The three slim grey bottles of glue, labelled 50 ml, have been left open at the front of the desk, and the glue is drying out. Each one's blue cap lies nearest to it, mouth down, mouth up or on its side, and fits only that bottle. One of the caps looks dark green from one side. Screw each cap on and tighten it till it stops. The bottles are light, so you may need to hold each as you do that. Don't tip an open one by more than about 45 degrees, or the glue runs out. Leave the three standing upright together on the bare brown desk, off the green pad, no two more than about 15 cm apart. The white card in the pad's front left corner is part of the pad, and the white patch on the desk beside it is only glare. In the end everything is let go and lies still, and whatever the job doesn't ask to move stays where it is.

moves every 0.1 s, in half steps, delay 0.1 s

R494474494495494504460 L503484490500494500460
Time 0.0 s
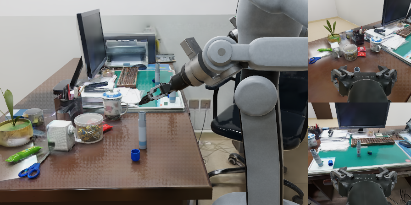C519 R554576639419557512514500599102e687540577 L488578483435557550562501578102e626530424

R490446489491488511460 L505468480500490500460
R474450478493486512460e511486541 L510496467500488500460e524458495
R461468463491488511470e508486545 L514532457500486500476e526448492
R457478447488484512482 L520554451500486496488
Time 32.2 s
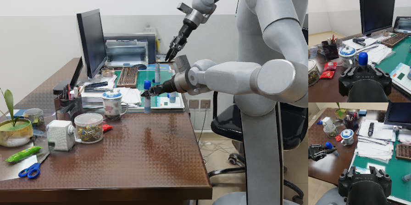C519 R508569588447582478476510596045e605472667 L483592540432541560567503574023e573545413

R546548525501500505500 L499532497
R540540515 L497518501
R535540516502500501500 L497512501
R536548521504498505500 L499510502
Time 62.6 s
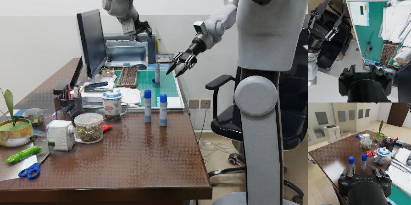C519 R511575552437555446433496574048e606510666 L487546584530555578406530515046e499446463

R488488551e538480506 L493518496497496494500
R487492553505498499500e537486504 L493516496495496492500
R497494561505494496500 L496514500496498491500
R487490581506498497500 L496516502496498491500
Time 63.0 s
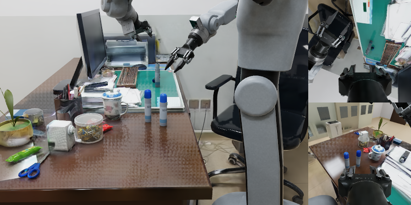C519 R510574561440558445430495571048e614505668 L487546586531553579407534514046e498447464

R488492551 L495518497495496492500
R488492551504498500500 L495518497495498492500
R494494561505494496500 L496518500496498491500
R485492580506496497500 L496518502496498491500
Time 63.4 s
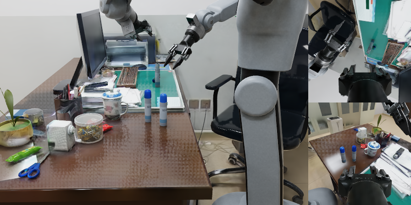C519 R510573575444563445427494568048e621500668 L488545589534550580409538515046e496449466

R486492552 L498520496494498494500
R488494551504498500500 L498518496494498494500
R493494559504494498500 L497518498496496491500
R486494578505496499500 L497518501496498491500
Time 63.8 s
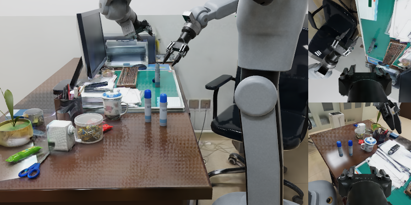C519 R509573587448566446424494565048e624497668 L488545591536548580410541515046e496450468

R486494552 L496520495495498492500
R488494551503498499500e505504499 L495516497497498494500
R492496560505492496500e503506499 L497518498495498492500
R486498578506496497500 L497518501495498492500
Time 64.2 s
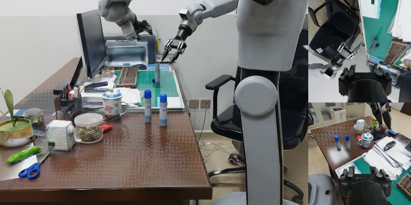C519 R508573599452569446421493561048e626496668 L488545593537546581412545515046e494452469

R488498548 L497518498497498494500e494514499
R489498547503496499500 L498522496495498492500e492516498
R493498559504492498500 L498522496495498492500
R486498575505494499500 L498518499495498492500
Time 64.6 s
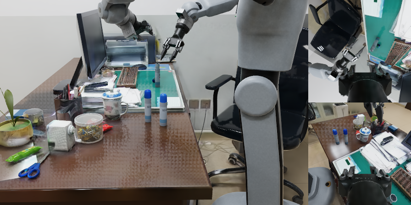C519 R508573611456573447419493558048e626496668 L489545595539544581413548515046e493454470

R489498547 L497520494494498494500
R487500546503496499500 L499520495495498492500
R491502555504492498500 L499522497495498492500
R487502573505494496500 L499524497495498492500
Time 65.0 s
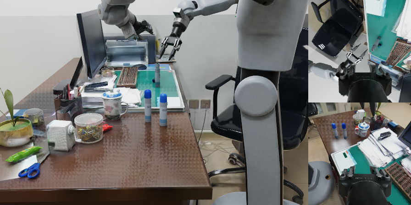C519 R507574622460575447416494554048e624496668 L490545596540543581415550515046e493456470

R489500547 L499520495496498495500
R486502547503496499500e484512500 L497522494494498494500
R491504558504492498500e477514500 L499522497495498492500
R486506571504494498500 L499522497495500492500
